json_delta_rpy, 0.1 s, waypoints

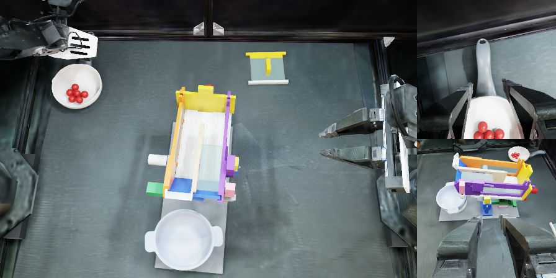R 30 -192 306, 8 87 -48, 100 -8 1, 20. L 341 301 69, 49 -6 -87, -14 -99 -1, 37. Camera -173 -23 868, 35 2 -94, 2 -100 -1

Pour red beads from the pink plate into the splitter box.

{"right": {"position": {"x": 0.3, "y": 0.8, "z": -0.6}, "rotation": {"roll": -0.1, "pitch": 0.3, "yaw": 0.4}, "grip": 0.35}, "left": {"position": {"x": 2.9, "y": 0.6, "z": -4.8}, "rotation": {"roll": 0.0, "pitch": 0.1, "yaw": 0.0}}}
